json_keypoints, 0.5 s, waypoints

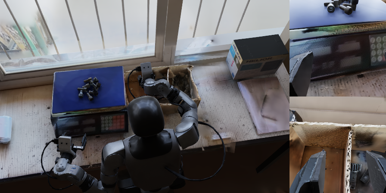R 411 -67 135, 78 -1 -62, -1 -100 0, 45. L 156 290 167, 91 -32 -26, -32 -95 6, 80. Camera -373 104 1319, 49 -11 -86, -21 -98 0
{"right": {"points": [317.0, -66.3, 209.7, 411.2, -34.8, 134.9, 410.7, -99.6, 135.1]}, "left": {"points": [47.2, 328.9, 197.8, 140.4, 243.0, 169.4, 172.3, 337.4, 163.8]}}

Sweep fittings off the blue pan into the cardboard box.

{"right": {"points": [268.5, -166.3, 260.5, 373.0, -108.1, 213.9, 383.0, -198.7, 212.5]}, "left": {"points": [47.2, 328.9, 197.9, 140.4, 242.9, 169.4, 172.3, 337.3, 163.8]}}
